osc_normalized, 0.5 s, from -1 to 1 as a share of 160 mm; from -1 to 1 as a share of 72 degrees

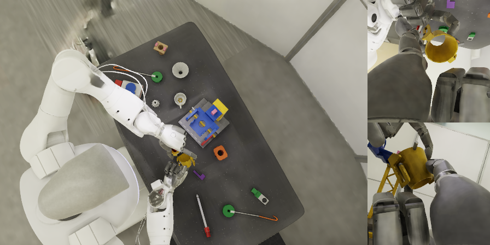R 391 -88 201, 51 38 77, -59 -50 63, 38, tips -50 -75 197, -48 -121 197, -23 -77 97, -4 -81 91, 15 -88 82. L 398 -50 232, 8 -49 -87, 81 -47 34, 89, tips -57 49 199, -57 154 197, -21 75 100, -1 76 94, 18 83 84. Camera 385 -87 1322, 8 14 -99, 87 -50 0

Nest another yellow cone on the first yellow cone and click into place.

[0.000, 0.000, 0.000, 0.000, 0.000, 0.000, 1.00, 0.000, 0.000, 0.000, 0.000, 0.000, 0.000, 0.000, 0.000, 0.000, 0.000, 0.000, 0.000, 0.000, 0.000, 0.000, 0.004, -0.024, -0.037, -0.001, 0.000, -0.006, -0.86, 0.000, 0.000, 0.000, 0.000, 0.000, 0.000, 0.000, 0.000, 0.000, 0.000, 0.000, 0.000, 0.000, 0.000, 0.000]
